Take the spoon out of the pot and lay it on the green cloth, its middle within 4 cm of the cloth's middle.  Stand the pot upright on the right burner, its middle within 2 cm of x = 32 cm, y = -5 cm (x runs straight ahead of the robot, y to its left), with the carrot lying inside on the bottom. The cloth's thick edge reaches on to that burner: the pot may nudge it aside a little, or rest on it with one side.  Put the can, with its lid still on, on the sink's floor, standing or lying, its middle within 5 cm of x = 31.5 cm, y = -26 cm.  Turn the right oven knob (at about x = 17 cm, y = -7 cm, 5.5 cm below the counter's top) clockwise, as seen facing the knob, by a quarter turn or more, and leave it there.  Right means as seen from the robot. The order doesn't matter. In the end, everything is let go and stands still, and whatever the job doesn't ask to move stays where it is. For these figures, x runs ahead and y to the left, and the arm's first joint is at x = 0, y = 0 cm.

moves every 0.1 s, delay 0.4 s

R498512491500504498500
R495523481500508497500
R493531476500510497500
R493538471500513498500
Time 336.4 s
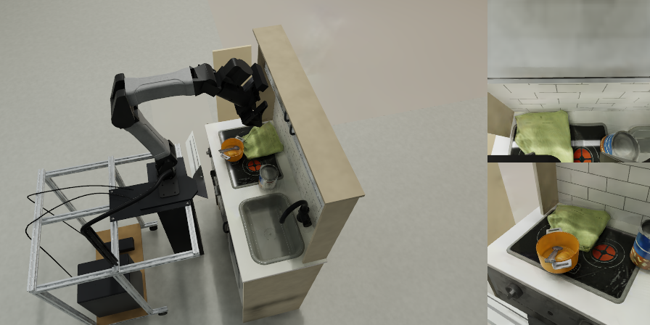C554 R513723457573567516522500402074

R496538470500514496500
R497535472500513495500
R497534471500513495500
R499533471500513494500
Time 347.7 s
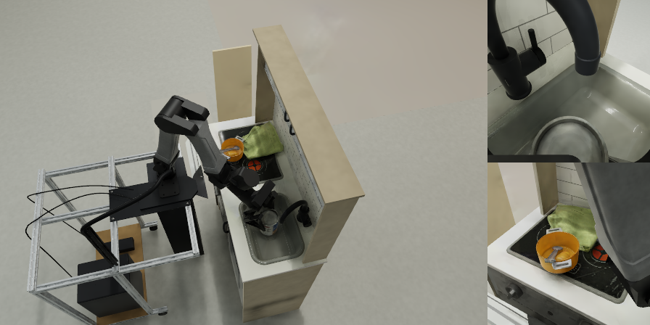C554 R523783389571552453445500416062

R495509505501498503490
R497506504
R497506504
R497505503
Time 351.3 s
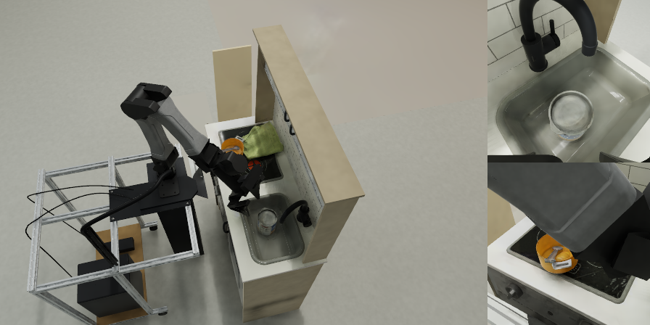C554 R507769400567566465455497410073

R489460528493475511500
R490460528493475509500
R490461529493475508500
R490464530494475508500
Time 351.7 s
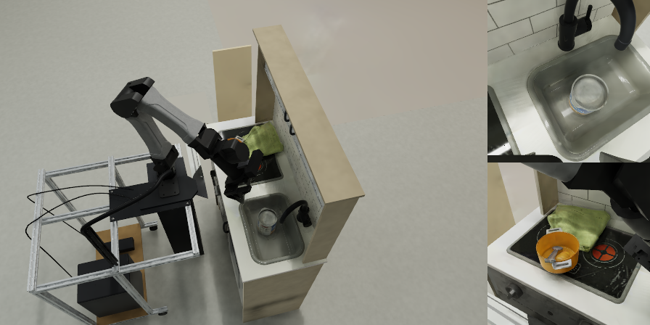C554 R500764410556580480477492403073

R491467531494475508500
R491472532495476508500
R491477533495476508500
R491483534495477508500
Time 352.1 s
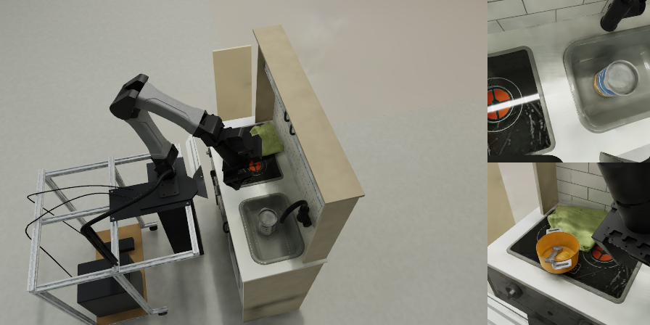C554 R494760421543590493503490401073

R492485535495477507500
R500484522496484501500
R504484519496486499500
R507484519497486498500
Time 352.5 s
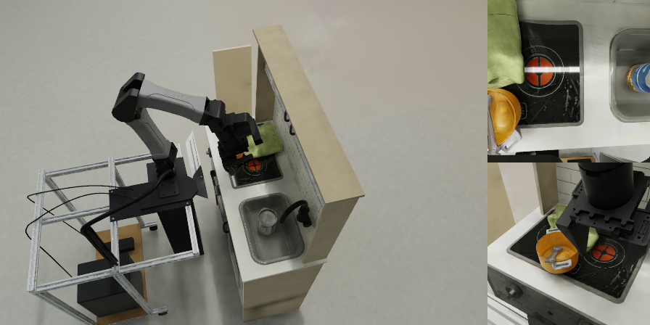C554 R487758434526597501528494404073

R510485522498485497500
R514485517498489494500
R515485514499491493500
R517485514500492492500
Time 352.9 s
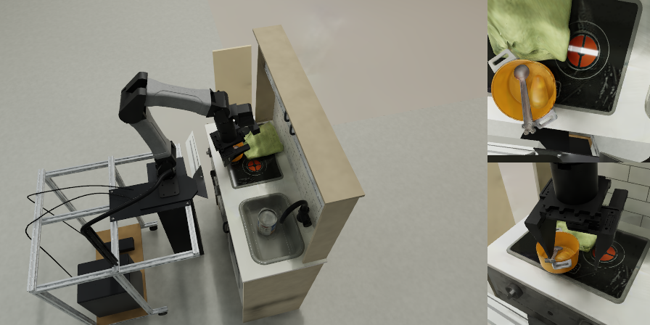C554 R480759442510599503544499410073

R518485516501492492500
R518486515501492491500
R519486515502493490500
R519486515502494490500
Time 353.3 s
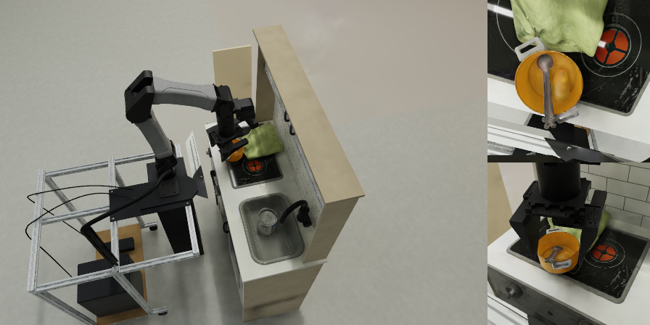C554 R477760447501600502553501415073

R520486515503494490500
R520487516503494490500
R521487514503495489500
R522487512503496488500
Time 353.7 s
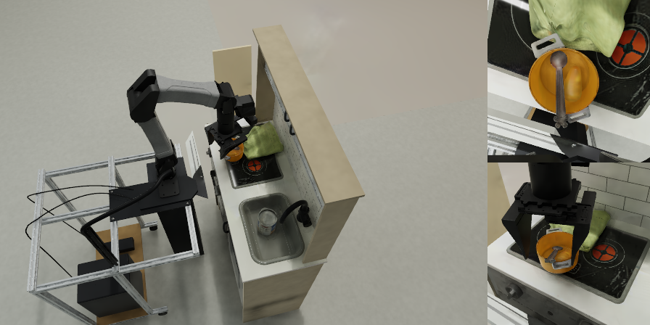C554 R476760449497600501557503418073

R523486510503497488500
R524486509503498487500
R524486510504498487500
R524486510504498487500
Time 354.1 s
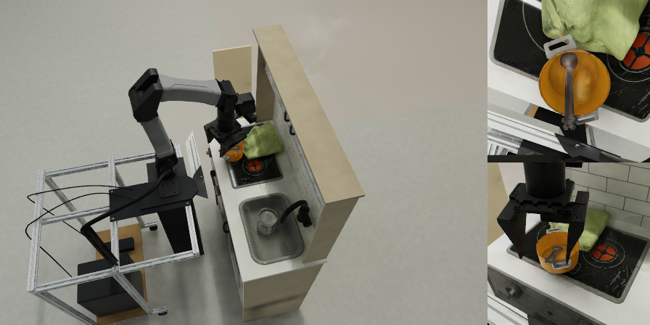C554 R475760451494600501560504420073

R521488508503498488500
R516492505502499490500
R512495503502499492500
R509497501501499494500
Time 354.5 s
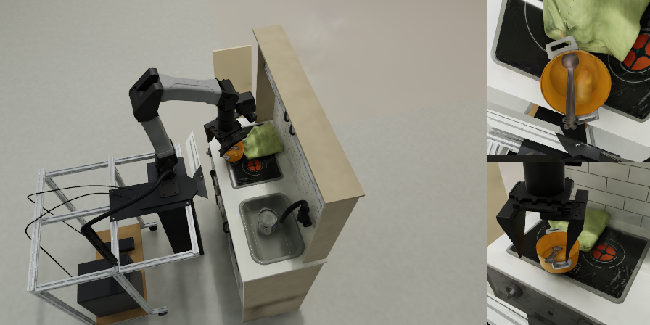C554 R476759452496600502561504421073

R507498500500499496500
R504499499
R502500499
hold
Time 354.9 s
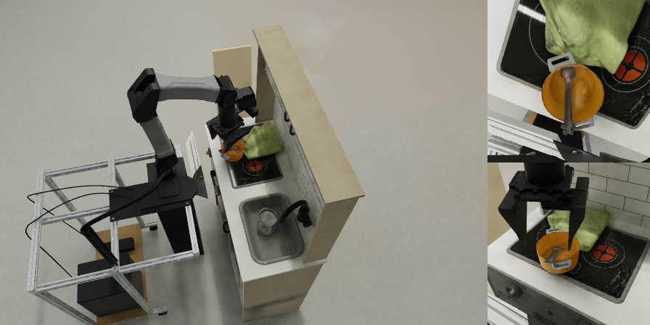C554 R479757453503600504561501421073

hold
hold
hold
R499509499498500502463
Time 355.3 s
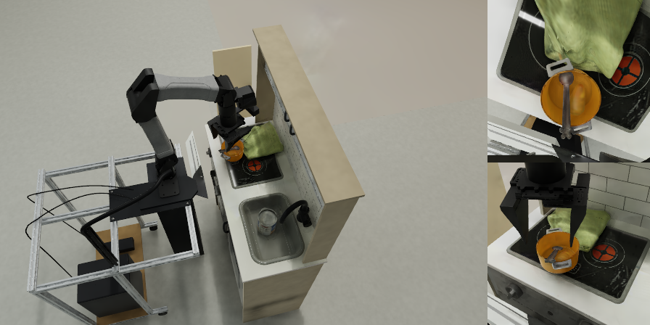C554 R481757454505600505561501421073

R498517499498501503463
R497521499497501503476
R494526498497501505500
R493527498496502506508
R493526498497502507500
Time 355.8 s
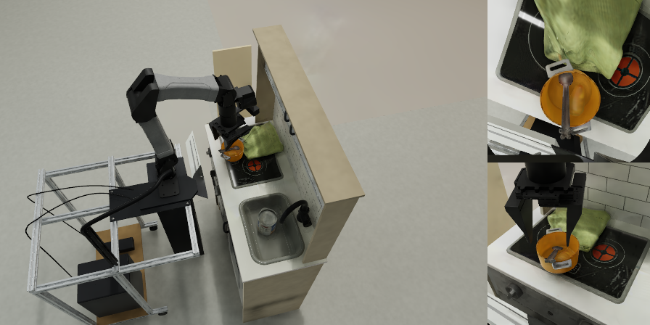C554 R481757454506600505562500421038

R493523498497502506500
R493520498497503506500
R492519498497502505500
R492520497497503505500
